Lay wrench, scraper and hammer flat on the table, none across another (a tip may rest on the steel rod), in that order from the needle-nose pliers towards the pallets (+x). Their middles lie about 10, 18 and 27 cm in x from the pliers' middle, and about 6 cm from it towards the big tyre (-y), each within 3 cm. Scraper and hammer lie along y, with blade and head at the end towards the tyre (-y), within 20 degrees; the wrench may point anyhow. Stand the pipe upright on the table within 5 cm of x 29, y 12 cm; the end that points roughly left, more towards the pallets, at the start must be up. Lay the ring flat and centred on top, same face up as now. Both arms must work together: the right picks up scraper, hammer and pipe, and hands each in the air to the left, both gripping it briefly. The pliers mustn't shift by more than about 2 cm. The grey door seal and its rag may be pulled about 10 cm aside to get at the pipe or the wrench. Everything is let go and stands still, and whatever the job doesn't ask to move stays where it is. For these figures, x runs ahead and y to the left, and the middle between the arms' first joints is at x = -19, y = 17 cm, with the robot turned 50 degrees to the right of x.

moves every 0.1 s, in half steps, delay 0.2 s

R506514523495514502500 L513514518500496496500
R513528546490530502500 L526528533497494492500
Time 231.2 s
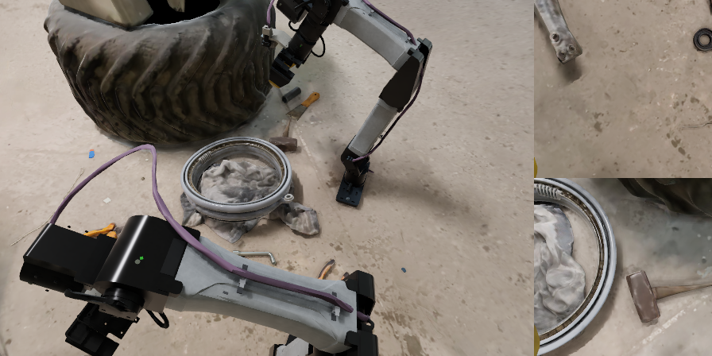C549 R513627453456588516535501594094 L449629294458589519538498593094

R517540564485542504500 L538540546496490489500
R515540568483546507500 L540538545498486490500
R511538568482546509500 L539534539497480492500
R506538568482546509500 L537534538497478492500
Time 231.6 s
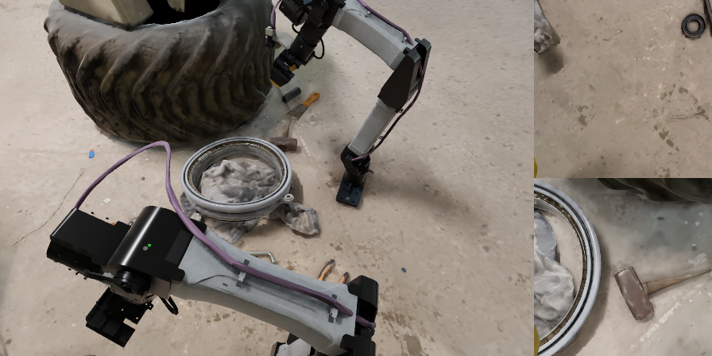C549 R516632460459589519549504587094 L454634301464591519539497592094

R506538568481546511500 L536536540497478492460
R506538568481546511500 L534538539497476492460
R509540567481546511460 L535536537497476492460
R508540569481546511460 L535536537497476492477
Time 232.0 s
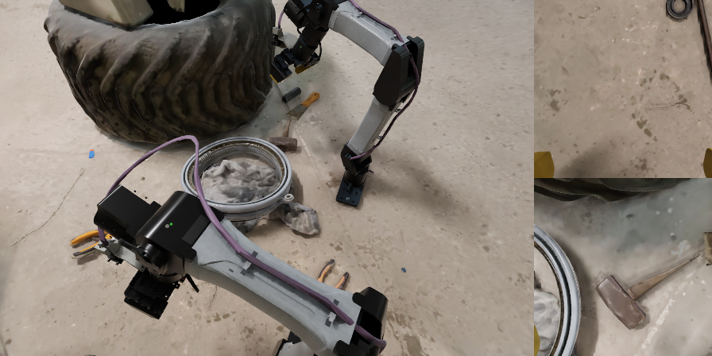C549 R520639471463590522569511571094 L461641310469594515536496593066

R508540569481548511475 L535538537496476491485
R508540569481548511500 L534542539496476489500
R509542567482548509500 L533544541495476488500
R511542568482548509500 L533546541495478488500
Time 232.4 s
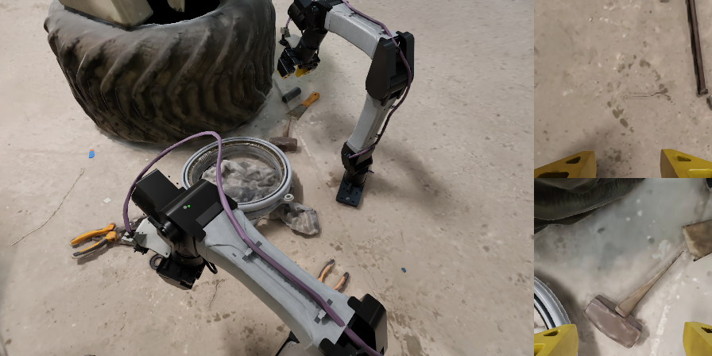C549 R523646482467591523584518551053 L468647317474596513530496595032

R513542569482550509500 L535546542492478489500
R514542572482550509500 L536546540492478489500
R513538573484552510500 L536546540492478489500
R512532575486552511500 L534548539493478487500
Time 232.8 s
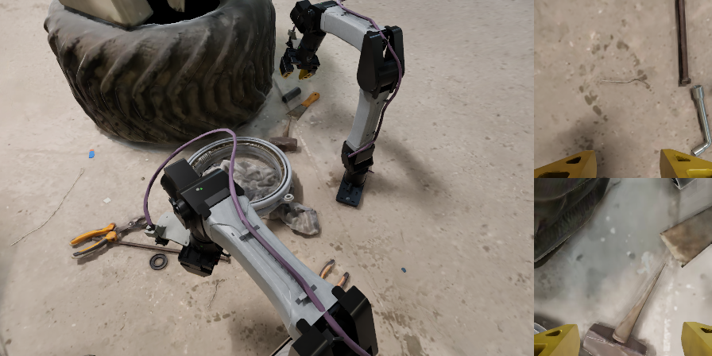C549 R526654493471593522594523526052 L474653326480597509524496597032

R513526578488552510500 L536546540495478488500
R512524580488552510500 L538548541495478488500
R515526579487552507500 L542548541493480487500
R515530579487552507500 L544548542494480486500
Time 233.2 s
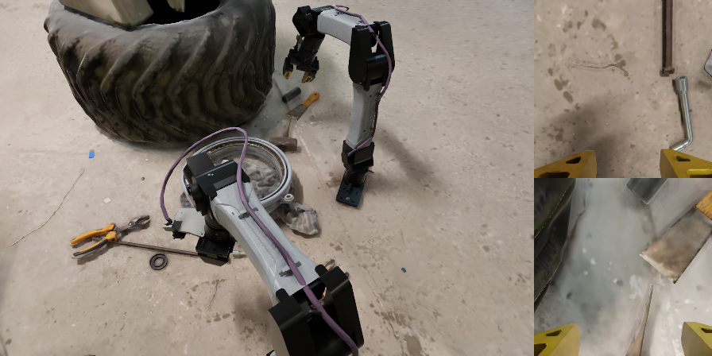C549 R529662503475595521597526499052 L480660334485599506518497598032

R518532576486552506500 L544548542494482486500
R519534574486552506500 L544548542495482484500
R521534575484552505500 L546548543495482484500
R523534571484552505500 L544546542493482483500
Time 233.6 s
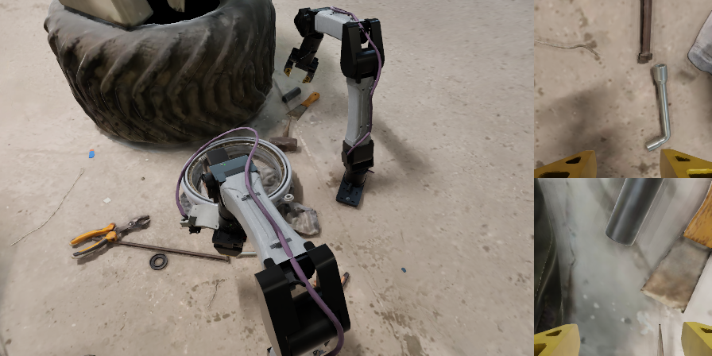C549 R531668515477595519592528473052 L486667342490599504512497599032

R517522546487538503500 L533532528495486488500
R516524535486534502500 L526528524496488491500
R513524527487530500500 L521522521497488492500
R513526533488528501500 L522526520495490493500
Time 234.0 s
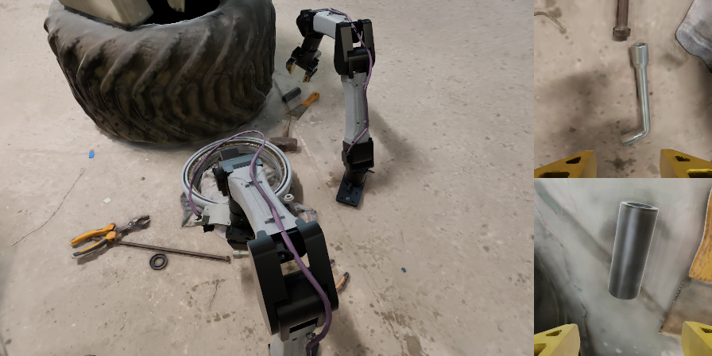C549 R533674526479596519583528452052 L492674349496600501506499600032

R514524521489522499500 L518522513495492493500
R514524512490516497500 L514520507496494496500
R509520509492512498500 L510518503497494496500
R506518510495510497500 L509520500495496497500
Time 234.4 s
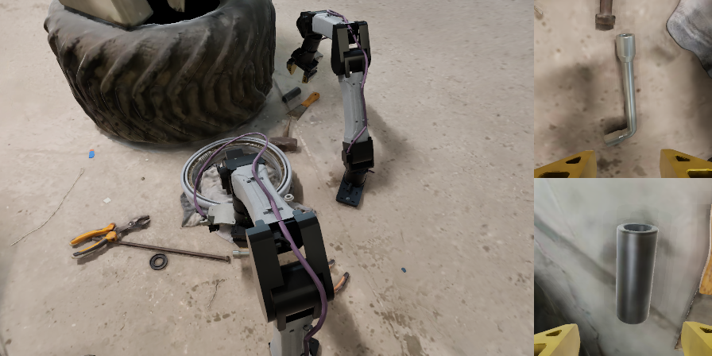C549 R534678531480596517576527441052 L494678352499600501502499600032

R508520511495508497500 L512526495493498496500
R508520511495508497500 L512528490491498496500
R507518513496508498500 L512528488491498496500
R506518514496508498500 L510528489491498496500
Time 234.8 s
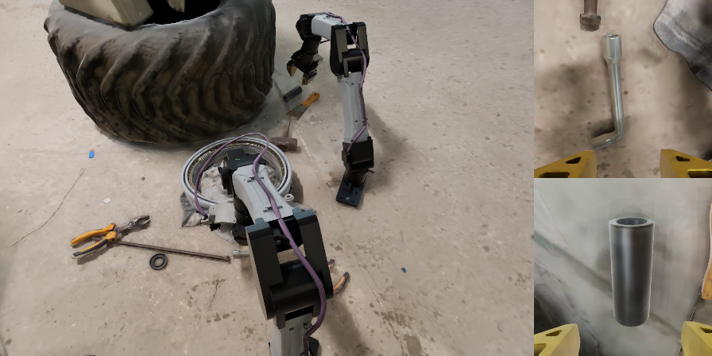C549 R534681532480597516574525438052 L495680354499600503501497600032

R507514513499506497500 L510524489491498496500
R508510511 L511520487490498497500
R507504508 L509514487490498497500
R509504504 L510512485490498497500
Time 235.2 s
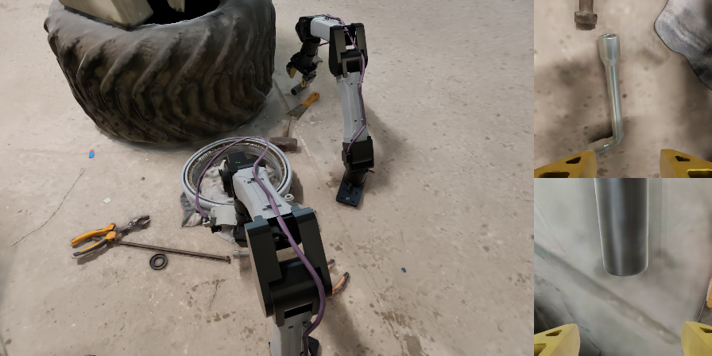C549 R534683533480597515573525436052 L495682355499600503501497600032

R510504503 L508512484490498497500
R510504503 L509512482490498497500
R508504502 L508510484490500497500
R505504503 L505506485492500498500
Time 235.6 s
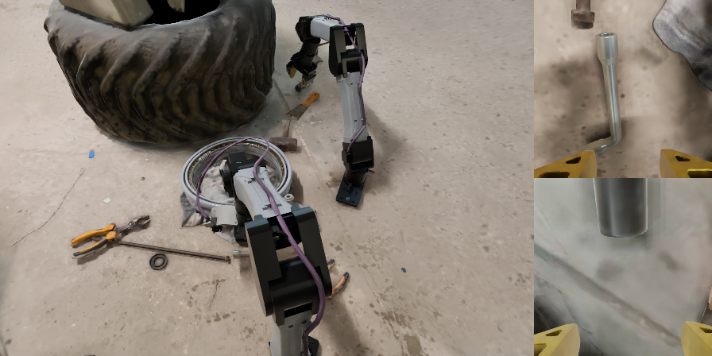C549 R534683533481597516572525436052 L495683355499600503500497600032

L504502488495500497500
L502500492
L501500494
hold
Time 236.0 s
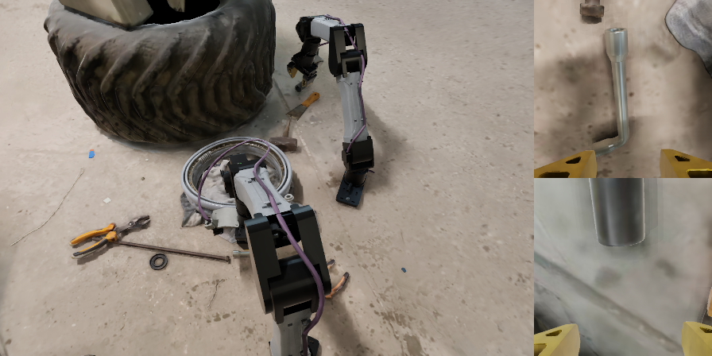C549 R535683534482597516572524435052 L496684354500600500500500600032

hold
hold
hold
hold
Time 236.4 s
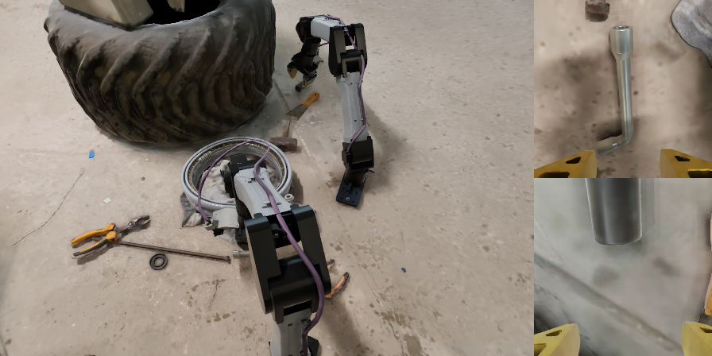C549 R535683534482597515572524435052 L496684353501600499500501600032

R510506516504500497500 L501518498500498500500
R521510535507500495500 L500538496
R531516549509500491500 L499552497502496501500
R537518556512500490500 L495554506505494503500
R537518556512498488500 L494548517507494504500
R535516555512496488500 L491542522509496504500
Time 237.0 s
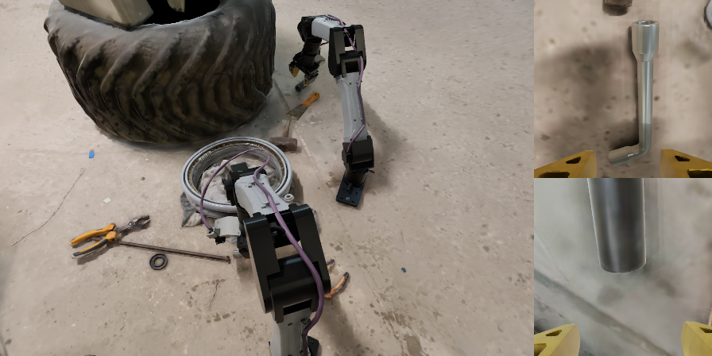C549 R538685538484597518571524434052 L498689349502600495500505600032

R531516555514494489500 L491538522509496504500
R531518555514494489500 L492536521509498504500
R524522546512496490500 L493532519509498504500
R517524542511496492500 L493528519509498504500
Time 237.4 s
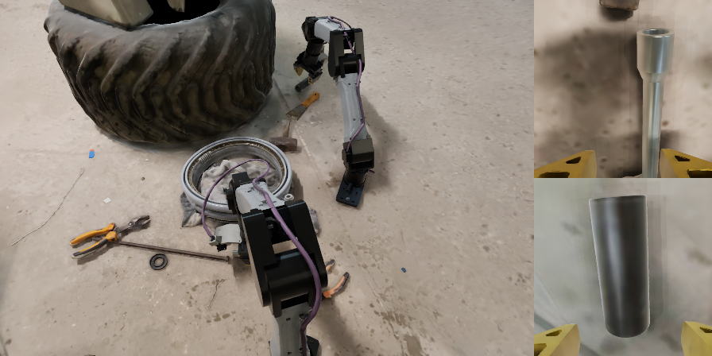C549 R543688546489597522572523435052 L498697349502600495499505600032

R508528533509496496500 L491522518507498504500
R500530527506496496500 L492520516505498503500
R497532523505496498500 L493516514505498503500
R497532523505496498500 L494514513505498503500
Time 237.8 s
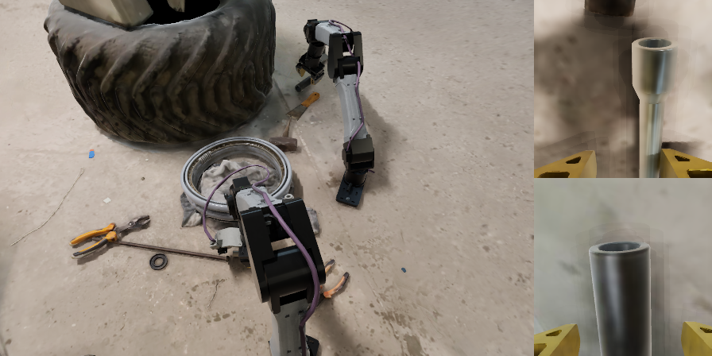C549 R546693551492597525573523436052 L497701350502600497498503600032

R497522519505496498500 L494510513505498503500
R497518519507496499500 L494508513505498503500
R496512518507496499500 L496508513505500503500
R496514518507496499500 L494508513505500503500
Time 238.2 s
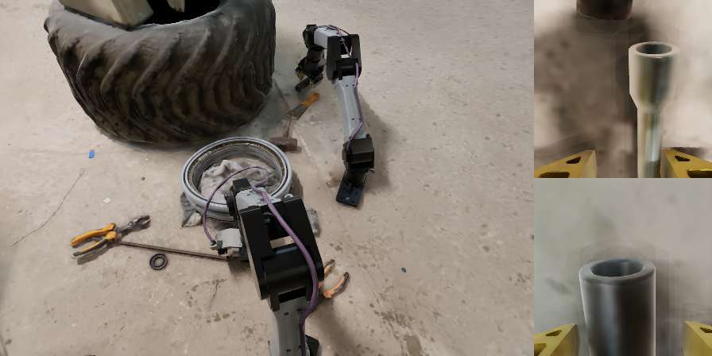C549 R546698553492597524574522436052 L497702350502600497498503600032

R498516513 L494508513505498503500
R496520512 L494508513505498503500
R496520512 L496508513505500503500
R497518510 L494508513505500503500
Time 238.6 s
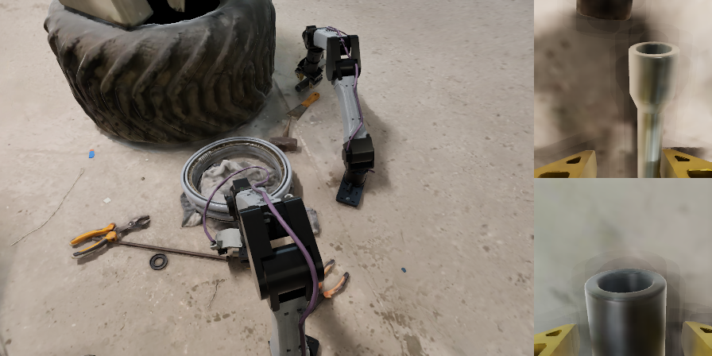C549 R546699554492596526574523437052 L497702350502600497498503600032

R497516510 L494508513505498503500
R498516508 L494508513505498503500
R497516505 L494508513505500503500
R497516505 L496508513505500503500
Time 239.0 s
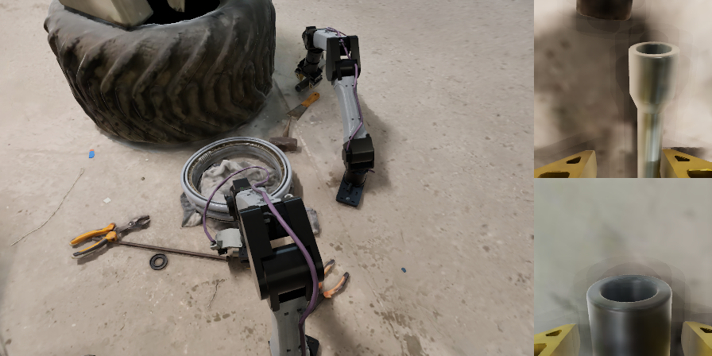C549 R545700555492596527574524437052 L497702350502600497498503600032

R498516504501498498460 L494508513505500503500
R498516504500498500460 L494508513505500503500
R498512499500498500466 L494508513505498503500
R498510499500498500466 L496508513505500503500
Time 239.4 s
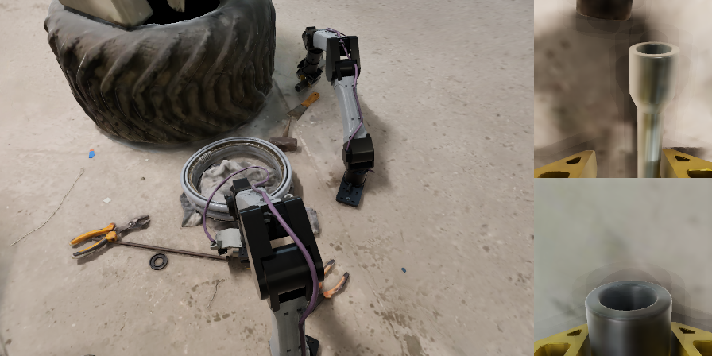C549 R546700555493596528574524437034 L497702350502600497498503600032

R496512498498498499466 L494508513505500503500
R498512499 L494508513505498503500
R498510499 L494508513505498503500
R498510499 L494508513505500503500
R498510499 L494508513505500503500
R498510499 L496508513505500503500
R498510499 L496508513505500503500
R498510499 L494508513505500503500
R498510499 L494508513505498503500
R498510499 L494508513505498503500
R499482497 L494508513505500503468
R501454494 L494508513505500503468
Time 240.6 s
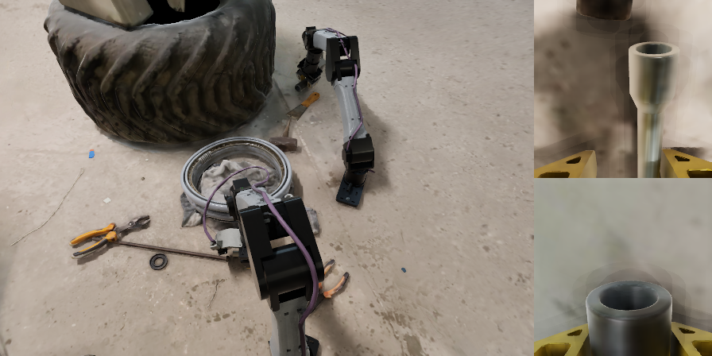C549 R546700556492596528575524438034 L497702350502600497498503600032

R499430488 L496496507504500502487
R496406485 L496486507504500502490
R491388473502498501490 L497474505504500502490
R486378469505496503490 L498464504504500502490
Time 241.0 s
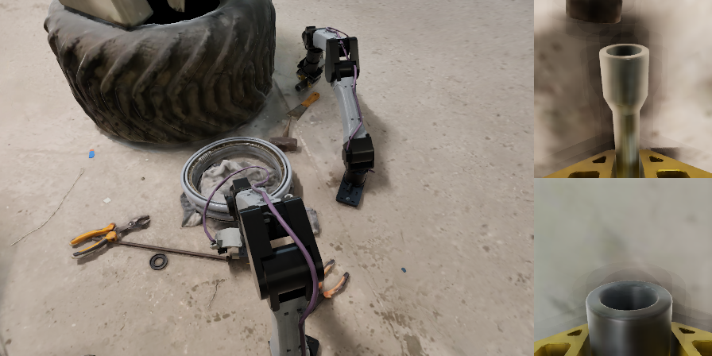C549 R546700555493597525575521437034 L497702351502600498498502600010

R481384448504494502490 L507454495502504501490
R473372433505492503490 L512444490504508502490
R472372448512494504490 L508448497507508504490
R466376447513492504490 L518454487507514504490
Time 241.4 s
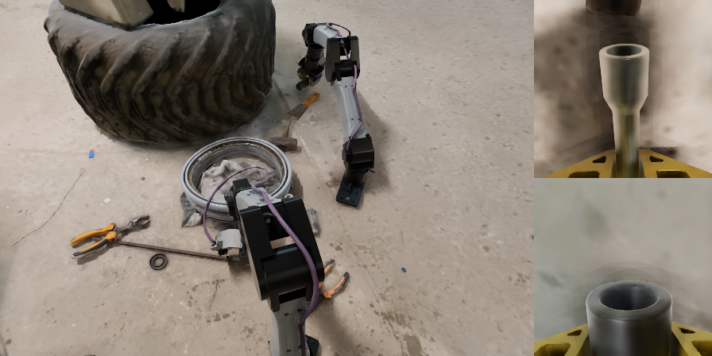C549 R546696549495598519576516437034 L498701349502600496498504600010

R466390443513492504490 L529462474504522502490
R468406426510490503490 L539470457502528501490
R464412420510490503490 L544474448500530500490
R462410423513490504490 L545480446502532501490
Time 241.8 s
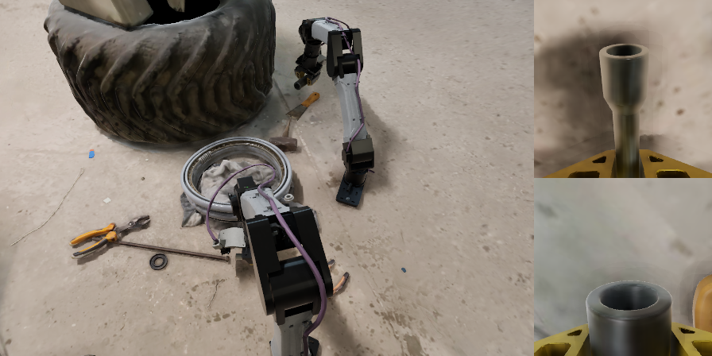C549 R543689540495599516579514440034 L501696346502600497504503600010

R460408427515490505490 L544484448502532501490
R463412426515492505490 L541488453502532501490
R465416427513492504490 L538490459502530501490
R467422423511494505490 L529498470502524501490
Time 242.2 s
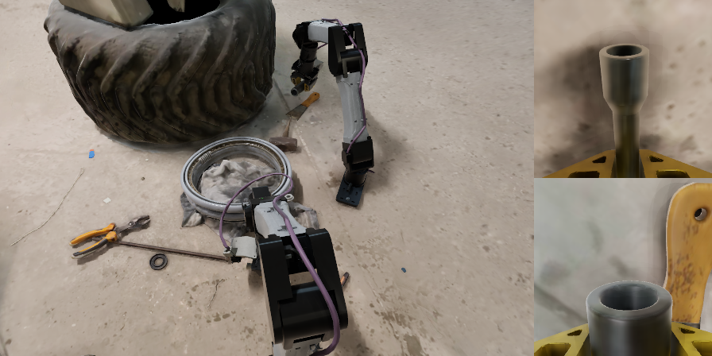C549 R538687526495599512583511445034 L508695337502600496518504598010

R468426421511494505490 L521504477504518502490
R468428417511494505490 L510510489504512502490
R468430415509494504490 L504512502506508501490
R468430417509496504490 L499504515510506503490
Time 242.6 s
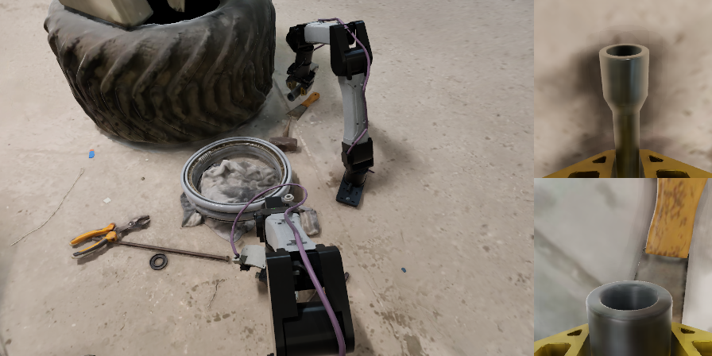C549 R533684514496599511586509450034 L513697330502600493529506596010

R470434416508496506490 L497498519510506503490
R473440411504496504490 L498496517508504502490
R476442410504496504490 L498494513508504502490
R474444409504496504490 L499494511506504501490
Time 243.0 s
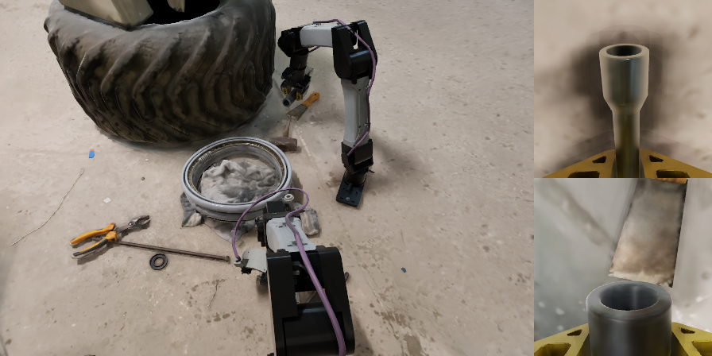C549 R528681501496599510589508455034 L514699330502600494530506595010

R475446407503496504490 L499494511506504501490
R475446407503498504490 L500494509506504501490
R475448407501498503490 L500494509
R475450407501498503490 L499494506
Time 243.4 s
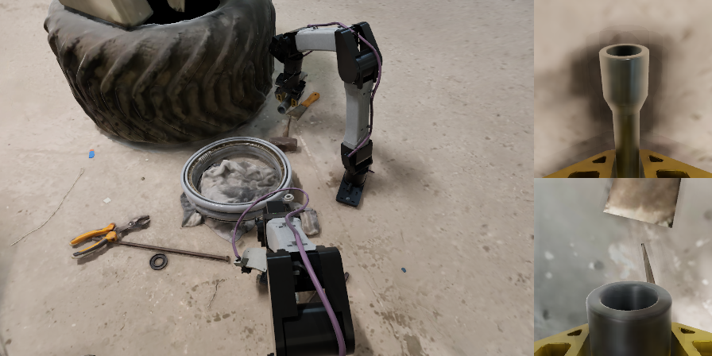C549 R522679489496600509592508461034 L514699330501600495531505595010

R475452407499498502490 L500494504
R474454409499498502490 L499496502
R473454411499498502490
R473456411498500504490
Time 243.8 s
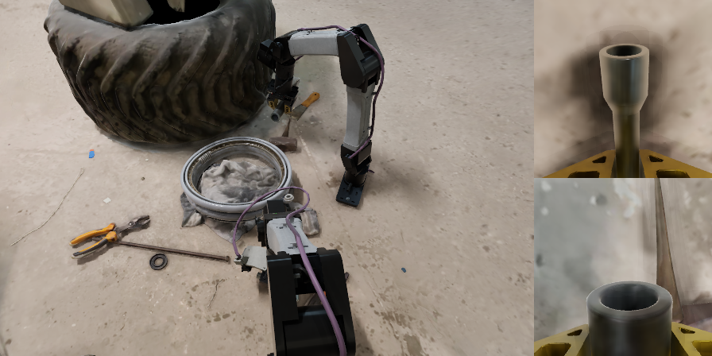C549 R515677476496600506594506466034 L514698331501600497532503595010

R473454411498500504490
R472452412498500504490
R471450414498500504490
R472448421497500505490
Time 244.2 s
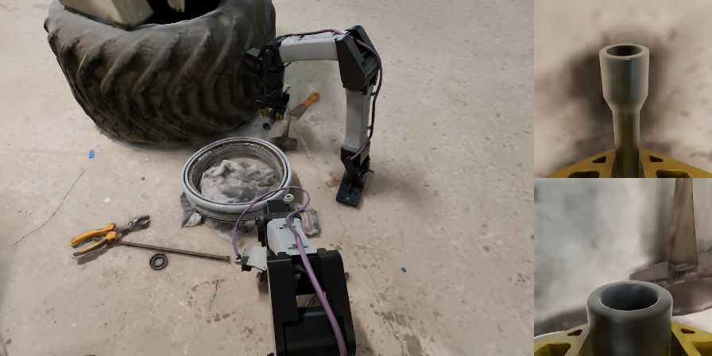C549 R508676464498600504596503471034 L514698331501600497532503595010

R473446433497500505490
R478452445
R491460460496504503490
R496468462495504502490
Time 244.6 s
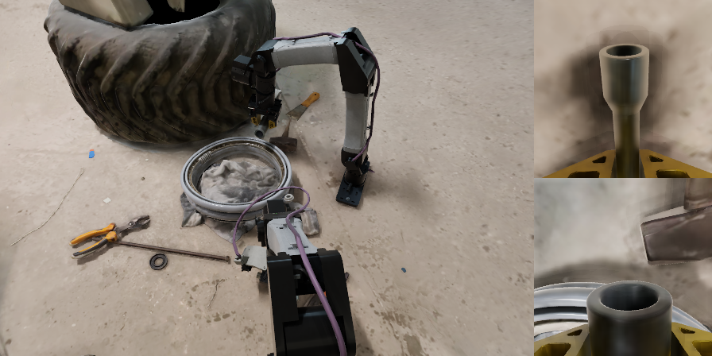C549 R502674453498600503597503475034 L514698331501600497532503595010

R500470464
R496466462496502503490
R494464463
R494464468496500504490
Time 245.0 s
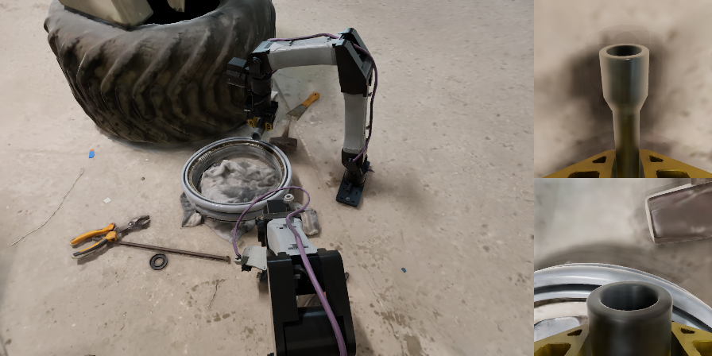C549 R500673449499600503597502475034 L514698331501600497532503595010

R496466471496502504490
R499468470494502504490
R500468469495502502490
R503468472
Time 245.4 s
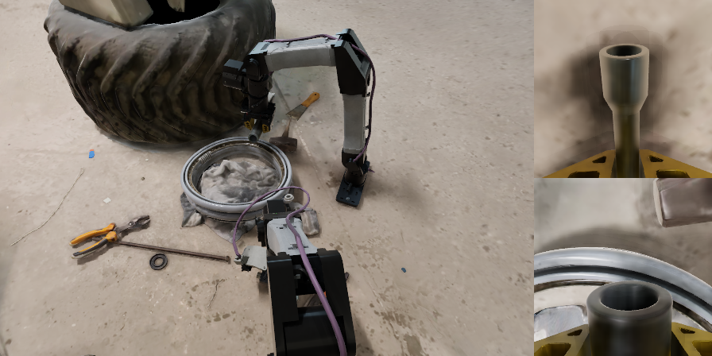C549 R497673446499600502597502477034 L514698331501600497532503595010

R504466478
R507468481496502504490
R508468484496502504490
R508468484496502504490
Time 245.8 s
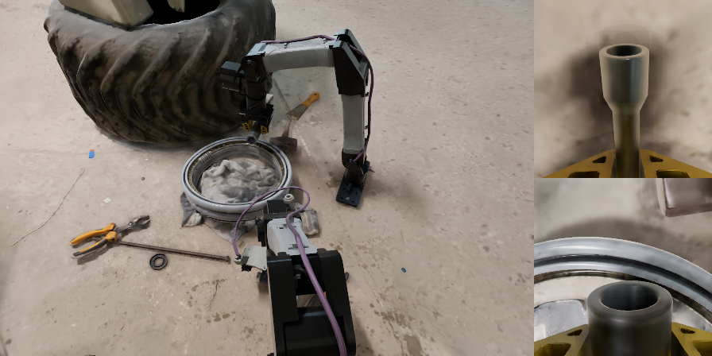C549 R497673445500600502597501477034 L514698331501600497532503595010

R508468484497502505490
R507470486
R505472489
R504476493
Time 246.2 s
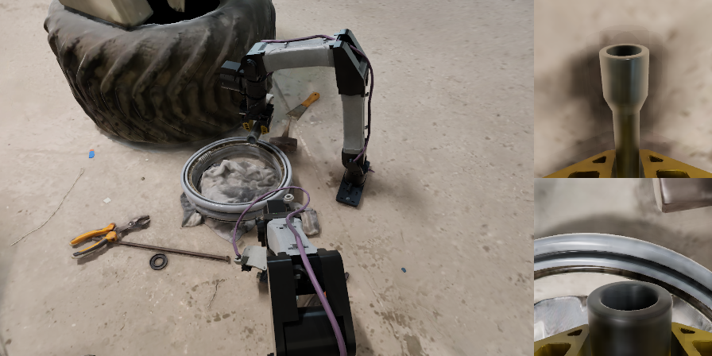C549 R497672444500600500597500476034 L514698331501600497532503595010

R501482498
R500492500
hold
hold
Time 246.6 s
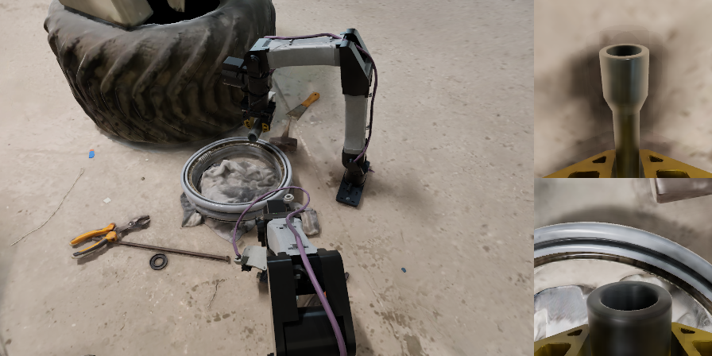C549 R498668443498600500597502476034 L514698331501600497532503595010

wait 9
L499506502
L499510502
L499514502
L500518500
L500522500
L501524498
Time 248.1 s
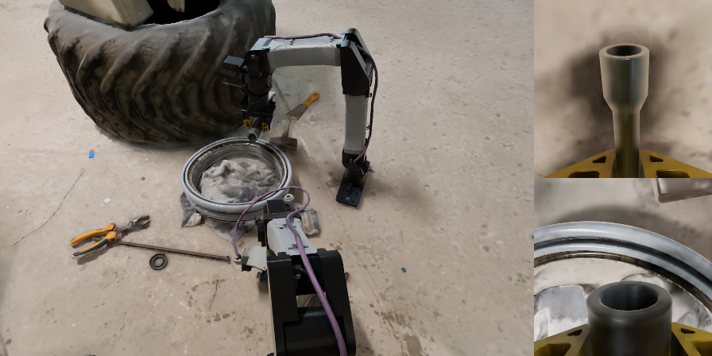C549 R497668443497600501597503476034 L514698331501600497532502595010

L501524494496500500514
L501522494496500500512
L502520492496500500511
L502518492
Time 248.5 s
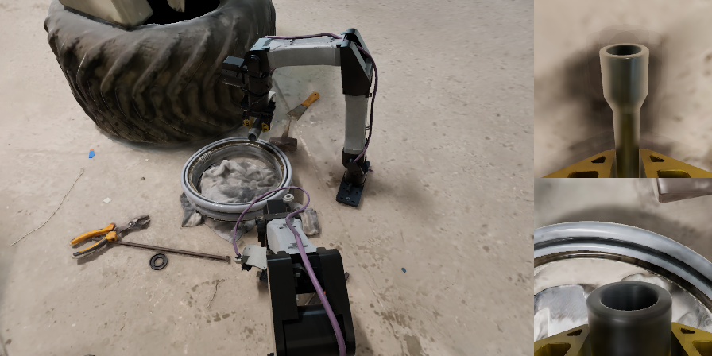C549 R497668443497600501597503476034 L513699332501600498532501595016

L502518492
L502516492
L500492496
L501468498
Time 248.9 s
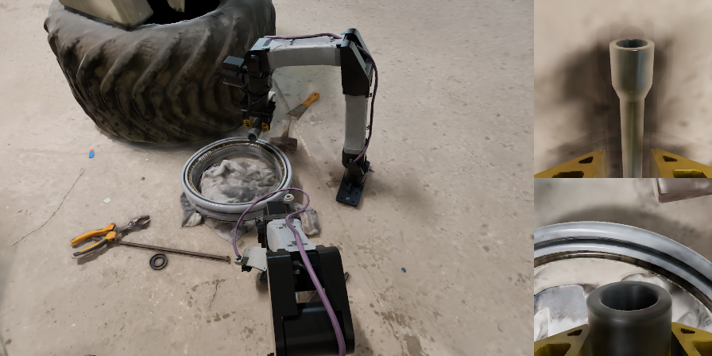C549 R497668443497600501597503476034 L513700332501600497532502595022

L499444506502502501500
L498424513505504503500
L493418528514510507500
L489422535517518511500
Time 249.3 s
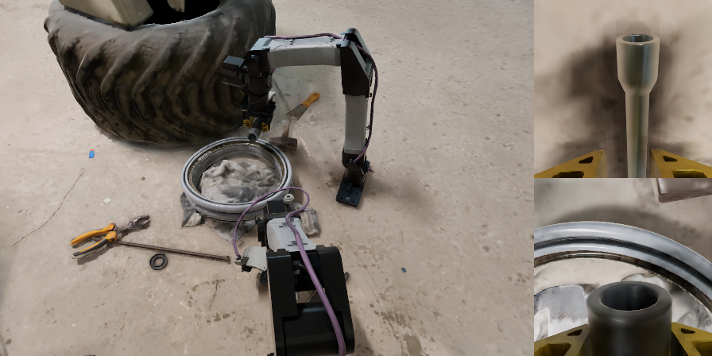C549 R497668443497600501597503476034 L513698332501600497532503595022

L485434548522526515540
L481440564527532518540
L478442576532536520533
L476440589539538521512
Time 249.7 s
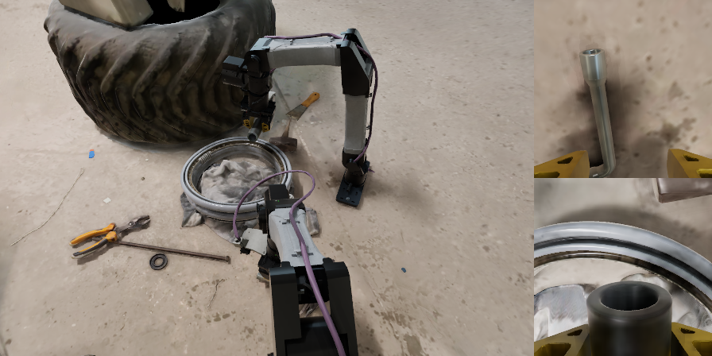C549 R497668443497600501597503476034 L512688338496600506539496592050

L476436598545540522506
L475432604548540524500
L475430608550540525500
L473426612550540525500
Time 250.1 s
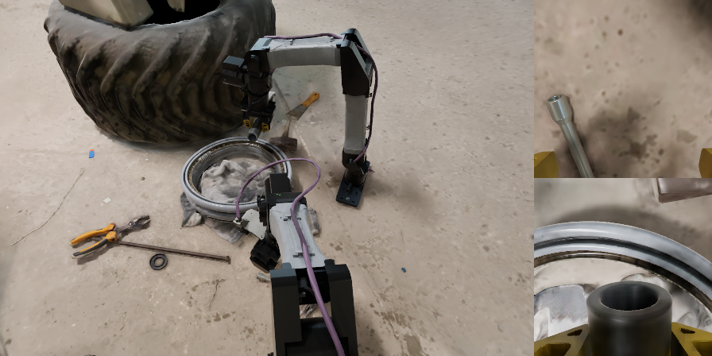C549 R497668443497600501597503476034 L509684347490598519555489583072

L474422615553540524500
L474420616553540524500
L472420615553540524500
L473422618553540524500
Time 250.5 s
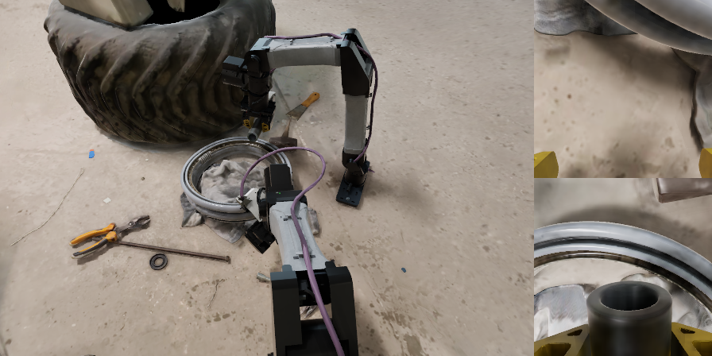C549 R497668443497600501597503476034 L507678359487591539571481568072

L476428620554542522500
L478434621554544522500
L481438620556544523500
L481442620557544524500
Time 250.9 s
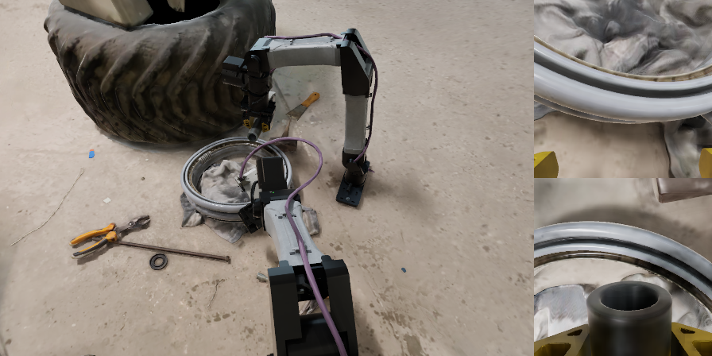C549 R497668443497600501597503476034 L503673372486581557583478551072

L484444617557546524500
L483452619558546522500
L485452611557546524500
L486446609559546525500
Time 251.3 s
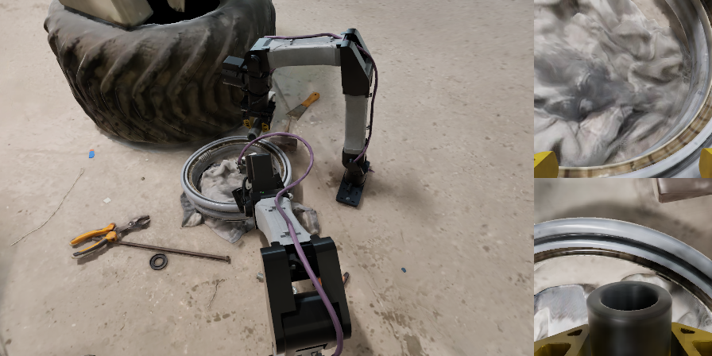C549 R497668443497600500597503476034 L499671386491568573593479531072

L487438607561546526500
L486432609563548527500
L492422588554536522500
L493414581555536520500
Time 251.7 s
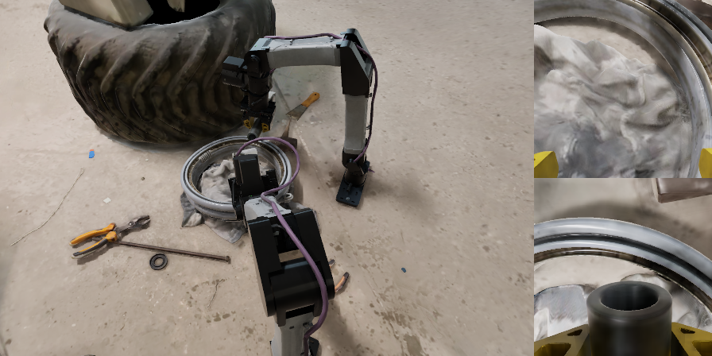C549 R497668443497600500597503476034 L496675399501555583598482511072

L495414573550534520500
L490424573548532520500
L491438554539524515500
L497442543536522513500
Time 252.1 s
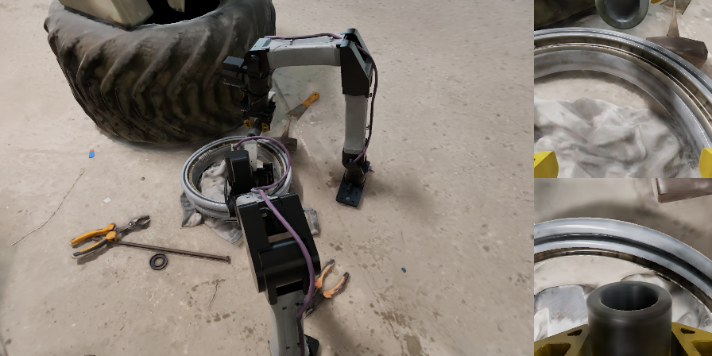C549 R497668443497600500597503476034 L495672409510542590599488494072

L498440539534522512500
L495438542533520514500
L492442538531518513500
L493448532530516512500
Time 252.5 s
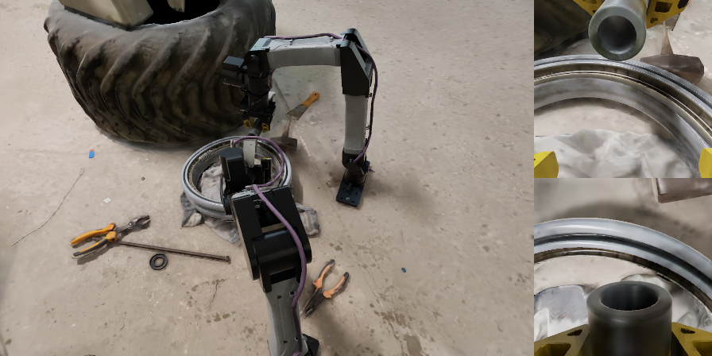C549 R497668443497600501597503476034 L494671414516534593599492486072

L493450532530516512500
L494452530528516512500
L493450528526516511500
L494450521524512510500
